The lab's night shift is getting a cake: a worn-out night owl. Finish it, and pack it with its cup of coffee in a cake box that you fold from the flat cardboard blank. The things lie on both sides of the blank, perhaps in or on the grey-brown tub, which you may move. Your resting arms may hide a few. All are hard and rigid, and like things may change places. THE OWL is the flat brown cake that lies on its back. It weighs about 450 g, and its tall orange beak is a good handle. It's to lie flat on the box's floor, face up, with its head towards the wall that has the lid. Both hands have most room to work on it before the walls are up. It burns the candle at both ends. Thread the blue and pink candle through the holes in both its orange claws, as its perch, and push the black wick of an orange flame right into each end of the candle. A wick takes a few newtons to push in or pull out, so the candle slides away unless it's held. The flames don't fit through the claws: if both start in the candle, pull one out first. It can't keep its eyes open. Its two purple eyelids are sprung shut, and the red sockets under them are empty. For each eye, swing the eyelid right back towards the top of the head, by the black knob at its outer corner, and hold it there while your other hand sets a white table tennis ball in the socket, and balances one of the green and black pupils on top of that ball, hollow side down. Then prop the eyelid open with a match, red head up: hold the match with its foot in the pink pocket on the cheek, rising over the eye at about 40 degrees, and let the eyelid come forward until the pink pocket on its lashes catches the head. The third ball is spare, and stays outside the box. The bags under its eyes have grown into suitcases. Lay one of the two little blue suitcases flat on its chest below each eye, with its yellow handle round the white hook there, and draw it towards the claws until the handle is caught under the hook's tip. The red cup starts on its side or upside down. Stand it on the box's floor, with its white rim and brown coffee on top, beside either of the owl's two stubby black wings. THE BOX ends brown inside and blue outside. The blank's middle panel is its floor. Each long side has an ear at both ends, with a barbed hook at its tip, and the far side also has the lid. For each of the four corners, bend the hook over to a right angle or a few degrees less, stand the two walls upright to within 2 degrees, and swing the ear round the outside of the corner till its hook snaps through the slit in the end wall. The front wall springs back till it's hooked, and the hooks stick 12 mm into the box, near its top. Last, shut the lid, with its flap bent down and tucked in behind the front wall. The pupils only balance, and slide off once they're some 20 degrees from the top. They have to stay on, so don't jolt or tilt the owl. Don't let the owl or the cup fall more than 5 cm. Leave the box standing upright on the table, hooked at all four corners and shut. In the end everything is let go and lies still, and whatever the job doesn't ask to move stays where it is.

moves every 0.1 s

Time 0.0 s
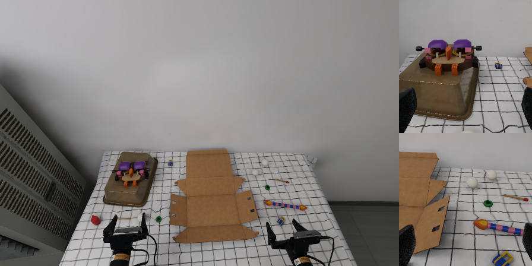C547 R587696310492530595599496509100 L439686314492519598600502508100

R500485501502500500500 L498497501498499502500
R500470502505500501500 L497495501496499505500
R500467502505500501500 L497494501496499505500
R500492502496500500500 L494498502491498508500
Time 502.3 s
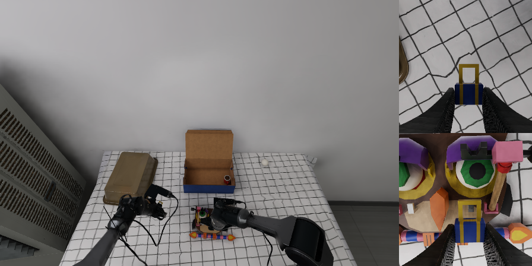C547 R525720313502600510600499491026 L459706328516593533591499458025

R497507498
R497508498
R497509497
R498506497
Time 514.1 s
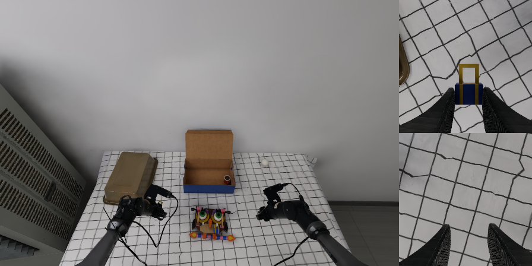C547 R577707324486594532594502535034 L460706328516592534591500458025

R507496506505498499500
R504497506504499500500
R502498505503499500500
R501498505
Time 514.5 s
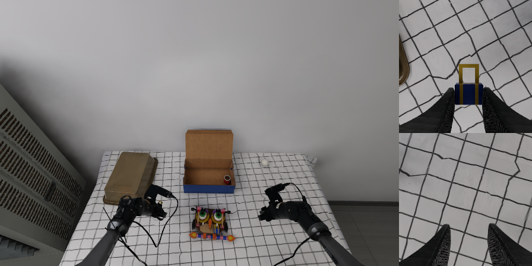C547 R578707325486593533593501537034 L460706328516592534591500458025

R501498505
R501497505
R501497505
R500497505
R500498505
R500497505
R500497505
R500497505
R500498505
R500498505
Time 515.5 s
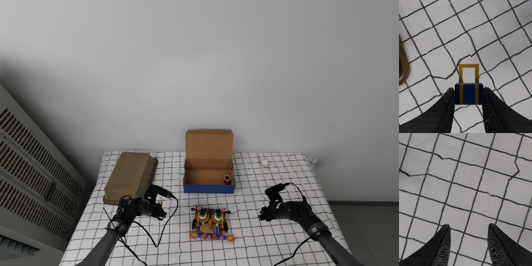C547 R578707325486593533593501537034 L460706328516592534591500458025

R500498505
R500498504
R500498504
R500498504
R500498504
R500498504
R500498503
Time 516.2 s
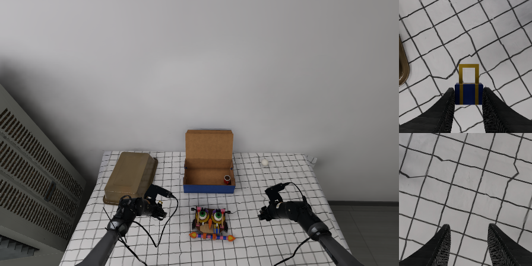C547 R578707325486593534593500537034 L460706328516592534591500458025

R501499502
R501499502
hold
hold
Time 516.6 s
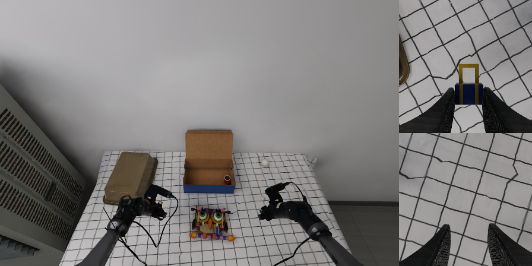C547 R578707326486593535593500537034 L460706328516592534591500458025

hold
L515503499498501500500
L530506499495503500500
L539508499493504500500
L541509498493503502500
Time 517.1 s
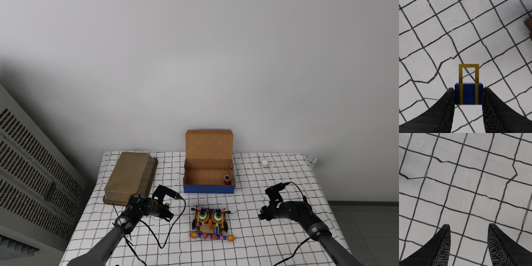C547 R578707326486593535593500537034 L469708327518594529589497455025

L541509496494502503500
L540510494494501503500
L539510491495500503500
L539510489496499504500
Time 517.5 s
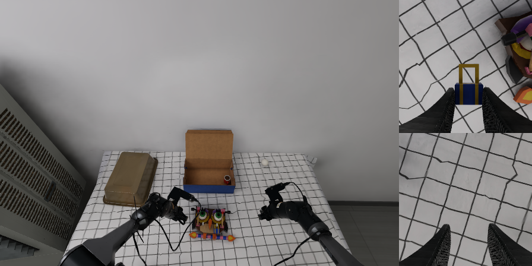C547 R578707326486593535593500537034 L482711324516596523588497453025

L538509489497498504500
L537509488498496504500
L537509486499494504500
L536509485500493504500
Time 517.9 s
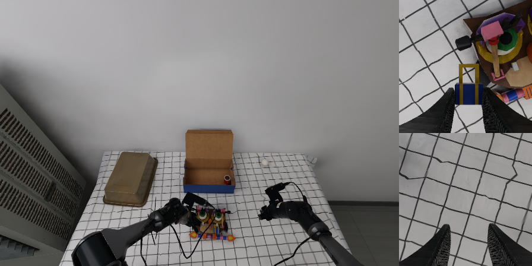C547 R578707326486593535593500537034 L495714319512597522590499457025

L536508485503489503500
L534507486505487502500
L527505489505487502500
L522503494506485500500
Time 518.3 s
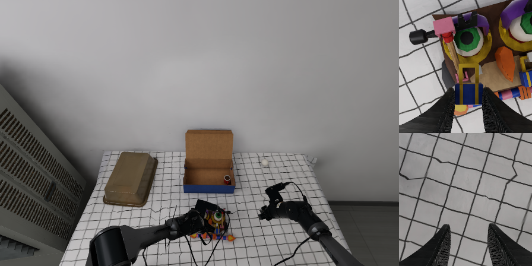C547 R578707326486593535593500537034 L506716314509596527595501468025

L519502496507484499500
L513501499506487499500
L509503501506488499500
L507505503506488498500
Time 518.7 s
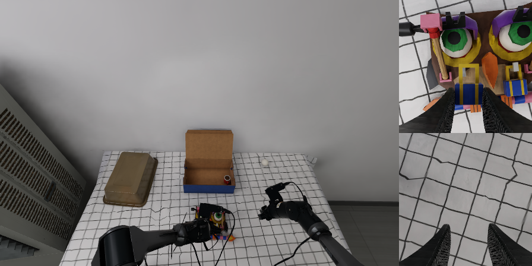C547 R578707326486593535593500537034 L511717313507594534598499483025

L505508502504491499500
L503508502503495500500
L501509502
L501510501
